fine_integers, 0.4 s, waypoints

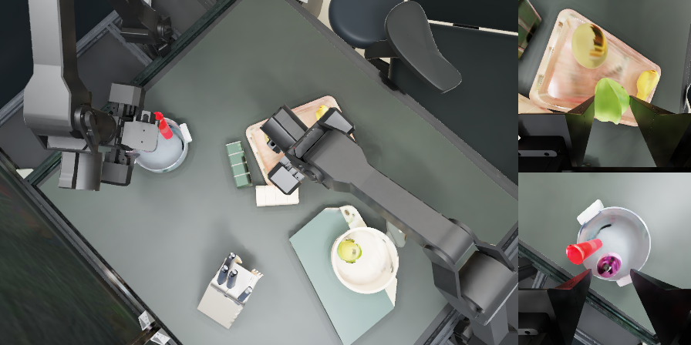R 190 -295 82, -17 -3 -98, 81 56 -16, 57. L -50 -35 47, -30 -21 -93, -95 2 30, 47. Camera 150 24 756, -12 -13 -98, -70 72 -1
18973,-29519,8214,-13964,-26499,1605,5724,-4961,-3463,4711,19702,-19458,-893,4651

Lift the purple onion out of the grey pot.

18795,-29527,7156,-14036,-26479,1626,5765,-4963,-3454,4058,19669,-19526,-861,4243
